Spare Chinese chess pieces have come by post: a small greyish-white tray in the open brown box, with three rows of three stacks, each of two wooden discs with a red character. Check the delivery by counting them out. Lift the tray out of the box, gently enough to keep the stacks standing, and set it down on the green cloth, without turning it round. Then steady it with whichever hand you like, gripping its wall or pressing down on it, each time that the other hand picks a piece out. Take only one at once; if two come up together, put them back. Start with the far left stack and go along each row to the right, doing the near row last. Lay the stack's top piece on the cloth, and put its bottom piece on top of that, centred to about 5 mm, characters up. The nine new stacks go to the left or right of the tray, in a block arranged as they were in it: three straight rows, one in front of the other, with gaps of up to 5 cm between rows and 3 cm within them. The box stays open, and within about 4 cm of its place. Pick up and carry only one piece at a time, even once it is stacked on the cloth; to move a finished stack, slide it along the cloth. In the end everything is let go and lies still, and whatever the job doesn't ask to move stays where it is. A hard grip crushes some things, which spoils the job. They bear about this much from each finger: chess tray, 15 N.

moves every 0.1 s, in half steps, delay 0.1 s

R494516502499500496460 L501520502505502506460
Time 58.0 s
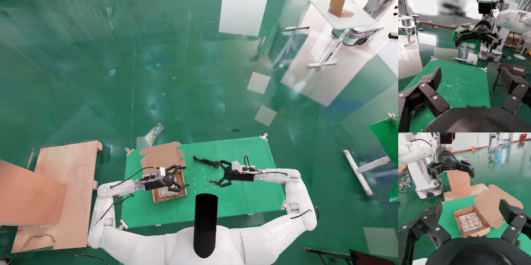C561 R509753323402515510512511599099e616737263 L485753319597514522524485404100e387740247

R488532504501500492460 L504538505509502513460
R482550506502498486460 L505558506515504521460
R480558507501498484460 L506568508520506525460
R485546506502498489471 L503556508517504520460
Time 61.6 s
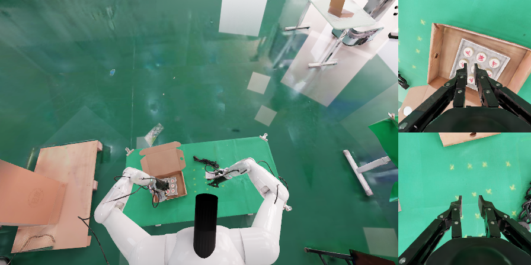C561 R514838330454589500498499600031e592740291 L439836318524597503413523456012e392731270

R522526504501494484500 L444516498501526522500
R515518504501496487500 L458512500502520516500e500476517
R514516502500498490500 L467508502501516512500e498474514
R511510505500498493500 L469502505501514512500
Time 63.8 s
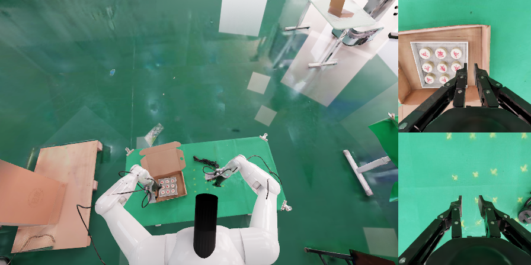C561 R522846331472596498493500600031e584738297 L420842317501600499401501485012e394726276

L507548473
L507548475
L506540481
L502534486
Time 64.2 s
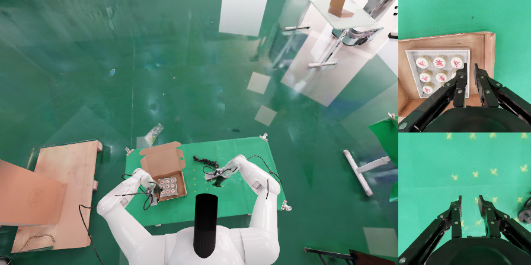C561 R522846331472596498493500600031e584738297 L421849313500600498401500486012e394728275

L501530492
L501524494
L501522494
L501520494
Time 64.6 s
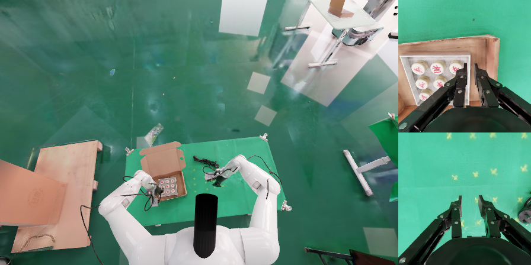C561 R522846331472596498493500600031e584738297 L421854313500600498401500486012e395731274

L501516494
L501516494
L499518496
L500516493
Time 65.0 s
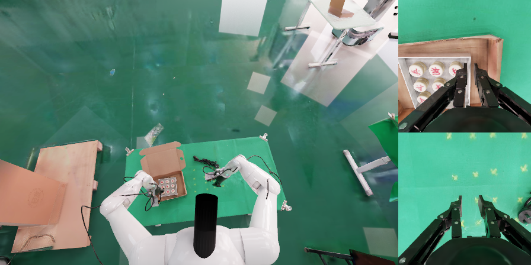C561 R522846331472596498493500600031e584738297 L421856313500600498401500486012e396732274

L501512494
L501510494
L499508496
L499506496
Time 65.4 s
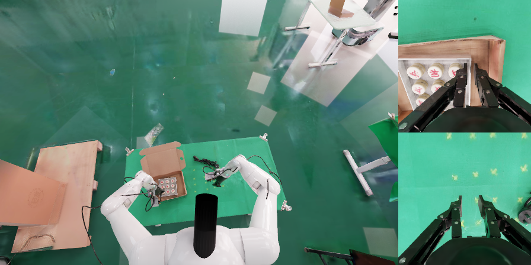C561 R522846331472596498493500600031e584738297 L421857313500600498401500486012e396733274

L501504494
L501504494
L501504494
L499504496
hold
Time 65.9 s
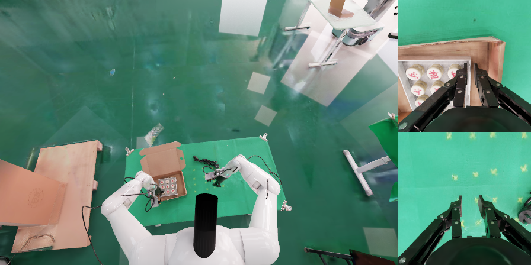C561 R522846331472596498493500600031e584738297 L421858312500600498401500486012e397733274

hold
hold
hold
L500500500497500500493
L500500500497500500493
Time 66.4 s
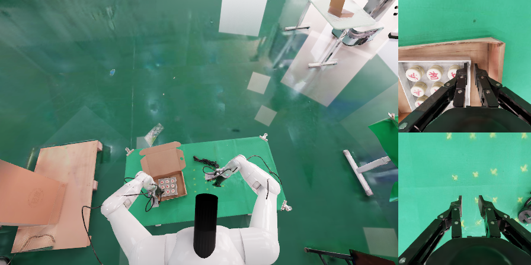C561 R522846331472596498493500600031e584738297 L421858312500600497401500486009e397733274

L502498503
L501496504
L501496504
hold
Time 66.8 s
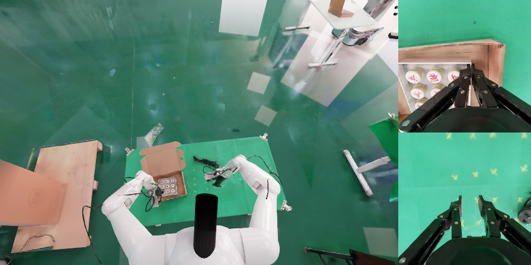C561 R522846331472596498493500600031e584738297 L421858312500600497401500486002e397733275

hold
hold
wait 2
L500496500500500500496
L500490500
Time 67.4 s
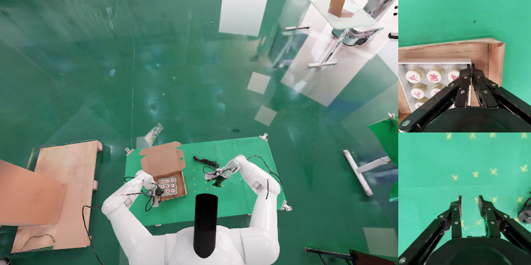C561 R522846331472596498493500600031e584738297 L421858312500600496401500486002e397733275

L500474500
L498460501502500499507
L498442504
L497432502
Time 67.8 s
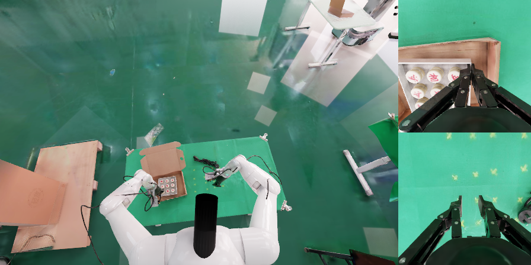C561 R522846331472596498493500600031e584738297 L422852311501600496401500486001e396730275

L498434504498500501500
L496442505496500501500
L499466506
L502488506
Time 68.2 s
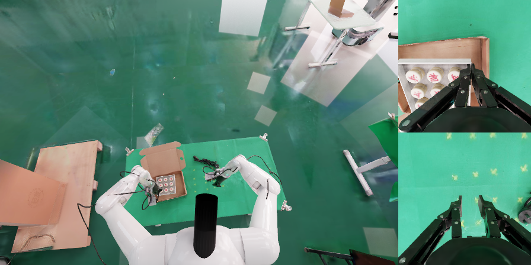C561 R522846331472596498493500600031e584738297 L421841311501600495401500486002e394725276

hold
hold
L515500504
L531500509
L553500519500504500500
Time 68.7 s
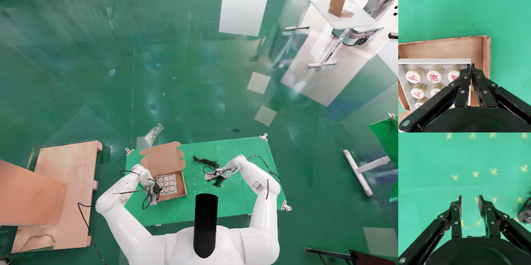C561 R522846331472596498493500600031e584738297 L423840312501600494401500485002e395724278

L567502521
L549502517e525486531
L549502514503504500500e524482530
L557498518
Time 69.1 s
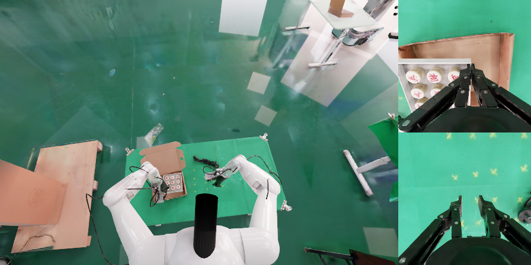C561 R522846331472596498493500600031e584738297 L433840315500600494401500487002e402725285

L574498521504506499500
L573500516503506500500
L575502508502506499500
L575502508502506499500e549492534
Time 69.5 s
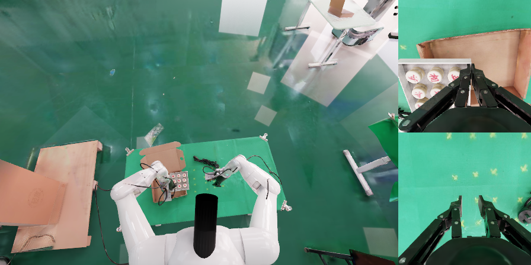C561 R522846331472596498493500600031e584738297 L447840318500600496401500488002e409724291

L570502501e549488534
L576498499500506500500
L576498497502506499500
L573502489
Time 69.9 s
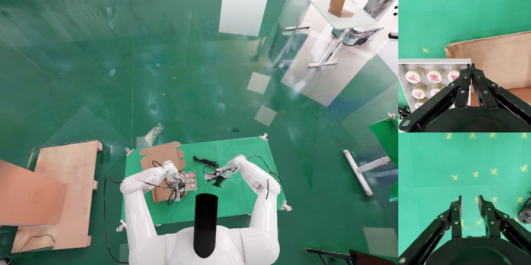C561 R522846331472596498493500600031e584738297 L463840318501600497400500490002e420724297

L571506486500506500500
L570510481498506501500e560498521
L552536473e544512510
L536548474
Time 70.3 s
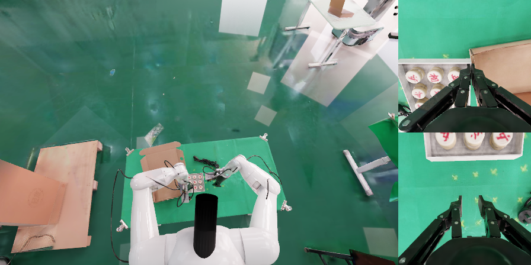C561 R522846331472596498493500600031e584738297 L476843315500600497400500492002e430725300

L520548476
L511544475
L506540478
L502532479
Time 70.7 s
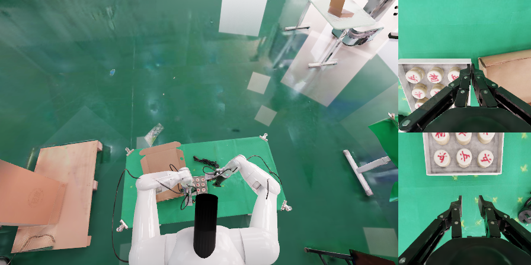C561 R522846331472596498493500600031e584738297 L478851312500600497400500493002e433730299

L503528483
L502524486
L502520486
L503518488
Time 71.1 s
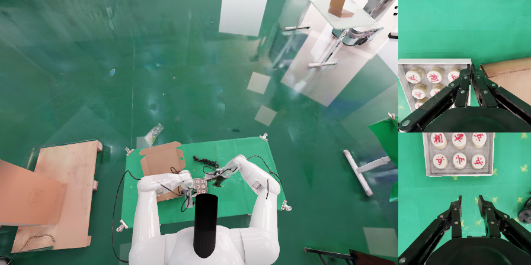C561 R522846331472596498493500600031e584738297 L478855310500600497400500493002e434733298

L502518489
L502516489
L501516487e496522488
L502516489e498522487
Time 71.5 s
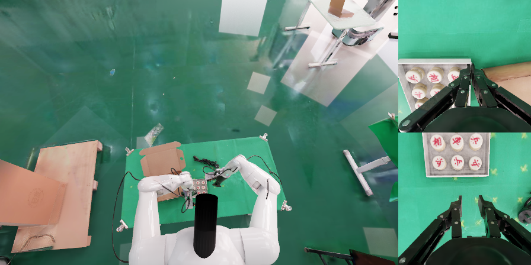C561 R522846331472596498493500600031e584738297 L479857309500600498400500493002e434735297

L499512488
L499508491
L499504496
L499504496
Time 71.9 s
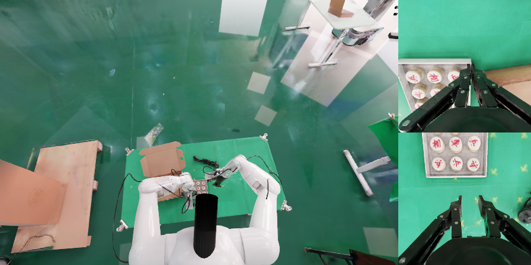C561 R522846331472596498493500600031e584738297 L479858309500600497400500493002e434736296

L499504496
L501504494
L499502496
hold
hold
hold
hold
hold
L500502500
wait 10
L500502500
hold
hold
hold
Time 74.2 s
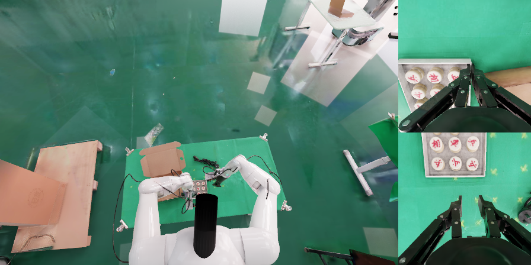C561 R522846331472596498493500600031e584738297 L479859308500600497400500493002e434737296

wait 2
R487500499
R476502500
R453504500501500504500
R436504500501500509500
R424506498501500509500
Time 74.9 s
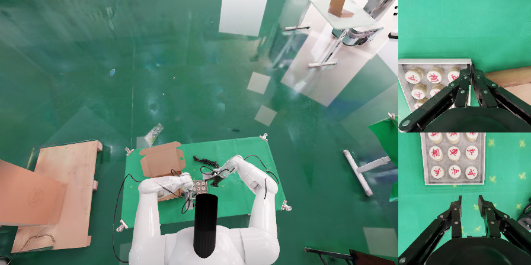C561 R516847332470595498493499600031e580739298 L479859308500600497400500493002e434737296

R422506497501500509500
R420506496500500510500
R424506493499500508500
R422506497500500507500
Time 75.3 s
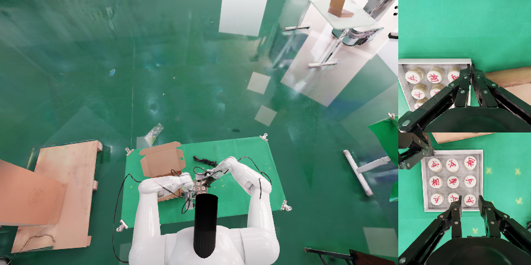C561 R501848331465594499493499600031e574742298 L479859308500600497400500493002e434737296

R427504498501500509500
R439508494500500507500e478500504
R454510494500500507500e484498504
R463504500500500507500
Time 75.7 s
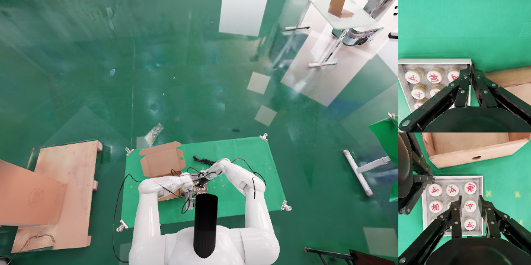C561 R489849331460592499493498600031e567744299 L479859308500600497400500493002e434737296

R475510503
R479516498
R482514496
R490514497
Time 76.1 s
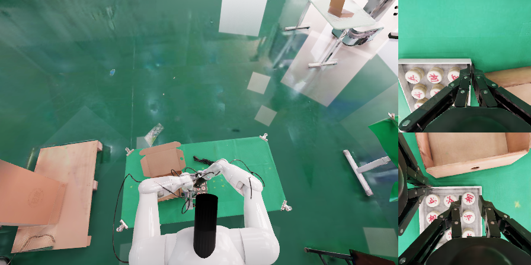C561 R483851331458591499494498600031e564744299 L479859308500600497400500493002e434737296

R499516498
R499516498e498496504
R498512497e499494506
R497508502
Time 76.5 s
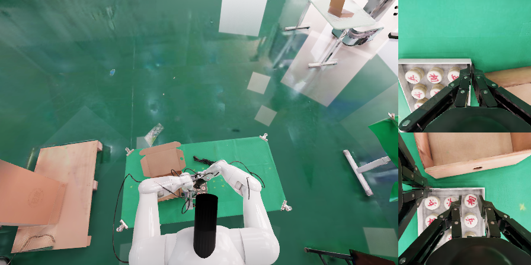C561 R483855330458591499493498600031e563744299 L479859308500600497400500493002e434737296

R499508506
R498506501
R496504498
R498502497
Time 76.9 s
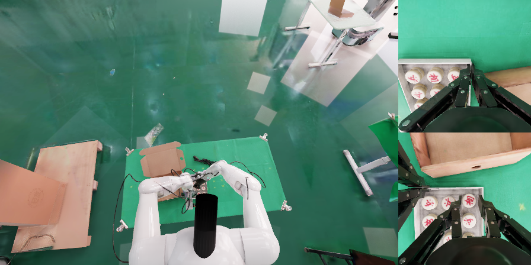C561 R483855331458591499493498600031e563744299 L479859308500600497400500493002e434737296

hold
hold
hold
hold
hold
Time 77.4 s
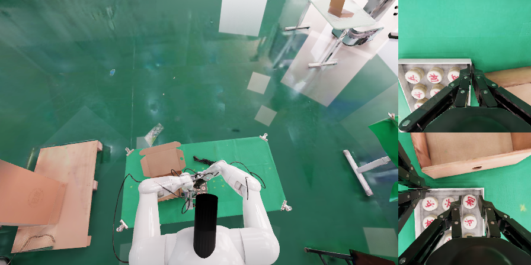C561 R483856331458591499493498600031e563744299 L479859308500600497400500493002e434737296

hold
R500500500500500500490
R500500500500500500490
R500500500500500500493
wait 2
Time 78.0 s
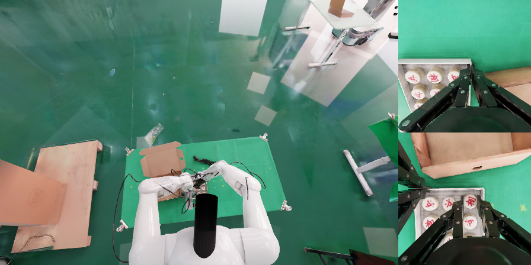C561 R483856331458591499493498600024e563744299 L479859308500600497400500493002e434737296

hold
R500494500
R500486500
R504474502
R509462506
R509474509
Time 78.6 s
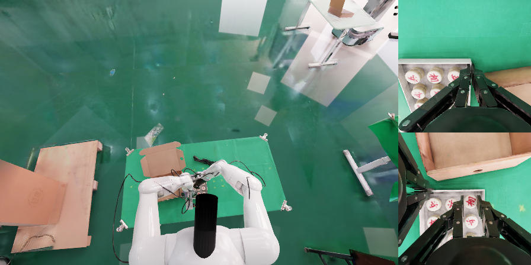C561 R483852330457590499494498600024e564743299 L479859308500600497400500493002e434737296

R507490507
R502498503
R502498503
R502498503
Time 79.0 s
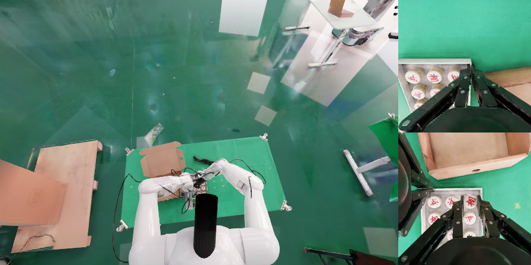C561 R484850331458591499493498600024e566742300 L479859308500600497400500493002e434737296

R502498503
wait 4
R516500506
R534500510
R557500518
R570500521
R551500515
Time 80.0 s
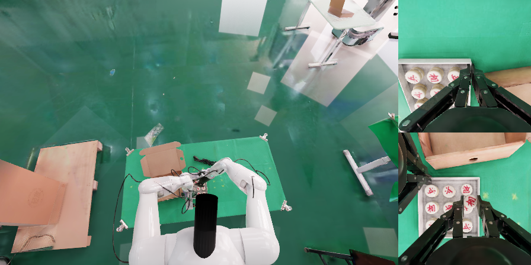C561 R493850334458591499492497600024e571741300 L479859308500600497400500493002e434737296

R551500515
R559498517
R576500524
R549500514
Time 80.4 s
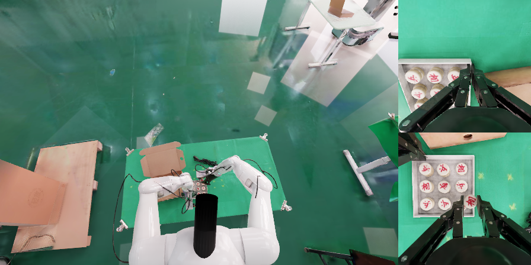C561 R505850337458591499492497600024e576740299 L479859308500600497400500493002e434737296

R544502513
R547502513
R552504514
R534512510
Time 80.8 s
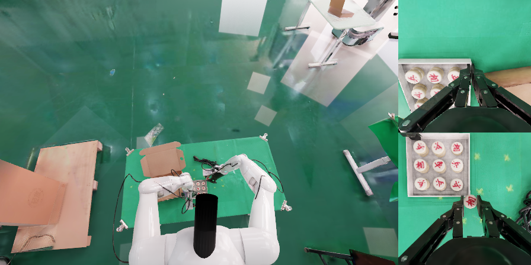C561 R514850340458591499493498600024e580739298 L479859308500600497400500493002e434737296

R522520506
R512518503
R499518498
R496518498
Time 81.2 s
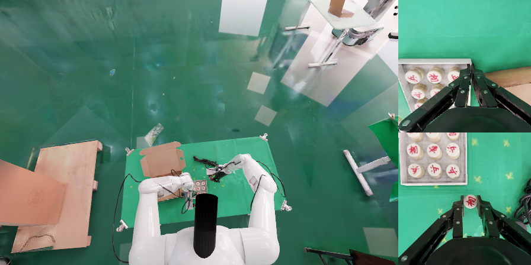C561 R518853341458591499493498600024e580739298 L479859308500600497400500493002e434737296

R495518496
R495516496
R493516497
R495518496
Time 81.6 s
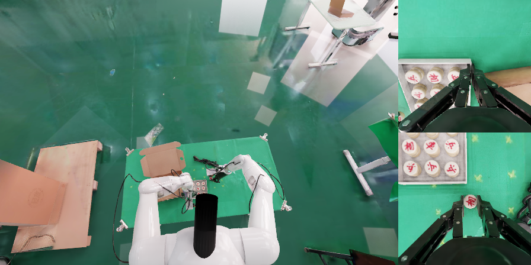C561 R518856341458591499493498600024e578740298 L479859308500600497400500493002e434737296

R493512497
R494508495
R493506497
R496506498
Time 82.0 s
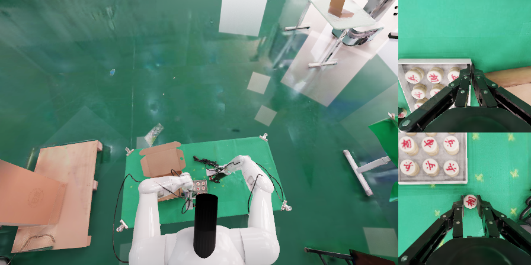C561 R518858341458591499493498600024e577741298 L479859308500600497400500493002e434737296

R496504498
R496502498e504494502
R496502498e504494502
hold
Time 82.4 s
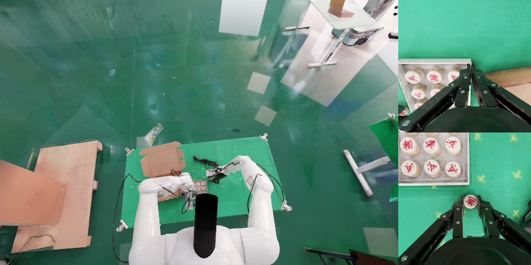C561 R517858340458591499493498600024e577740298 L479859308500600497400500493002e434737296

hold
hold
hold
hold
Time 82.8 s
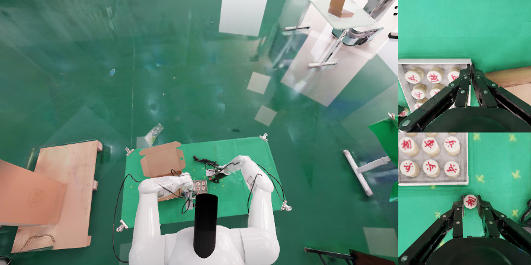C561 R517858341458591499493498600024e577740298 L479859308500600497400500493002e434737296

hold
hold
R498500501500500500507
R498500501500500500507
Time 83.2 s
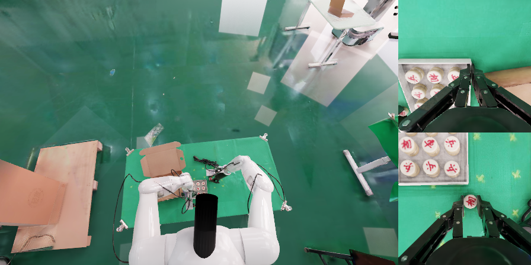C561 R517858341458591499493498600025e577740298 L479859308500600497400500493002e434737296

R499500498500500500506
hold
hold
hold
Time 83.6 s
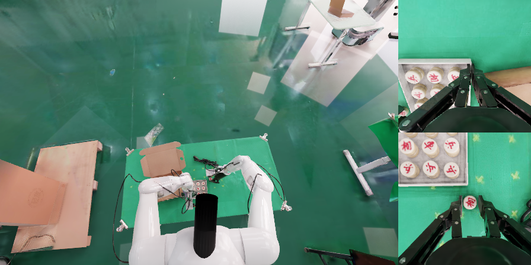C561 R517858341458591499493498600030e577740298 L479859308500600497400500493002e434737296

hold
R502494499
R502488499
R500472500
R501460502
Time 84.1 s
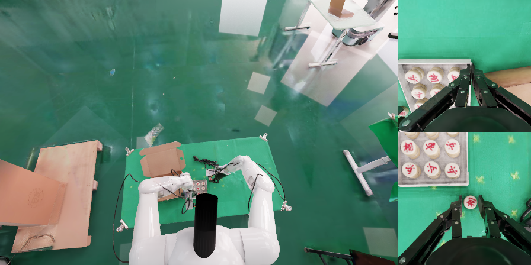C561 R517857340458591499494498600030e578739298 L479859308500600497400500493002e434737296

R483458497
R466464490
R443478482
R434492481
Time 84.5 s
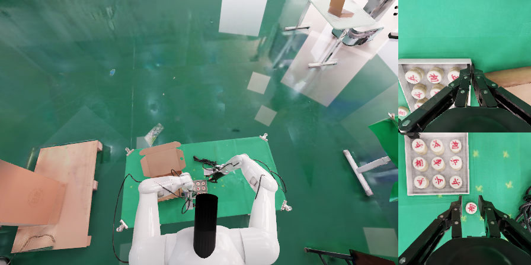C561 R512850339458591499495498600030e580737299 L479859308500600497400500493002e434737296

R439498484
R437498481
R433500479
R421500473
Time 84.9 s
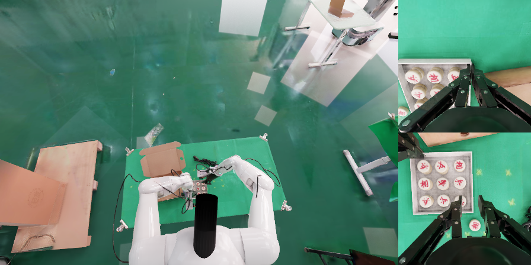C561 R501849336458591500495498600030e576738300 L479859308500600497400500493002e434737296

R446500483
R451502483
R451504483
R450504482
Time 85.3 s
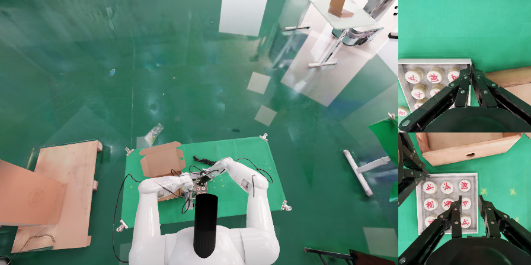C561 R489850333458591500495498600030e569739301 L479859308500600497400500493002e434737296

R462512485
R473520490
R481518491e484500502
R488516494e490498503
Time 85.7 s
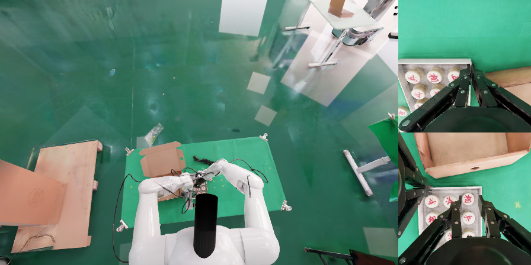C561 R484852331458591499494498600030e565741301 L479859308500600497400500493002e434737296

R494512502
R497512502
R495514496
R496516495
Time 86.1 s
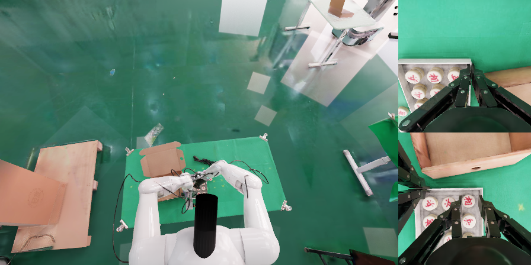C561 R483856331458591500494497600030e564741301 L479859308500600497400500493002e434737296

R495514496
R495510496
R493504497
R493500497
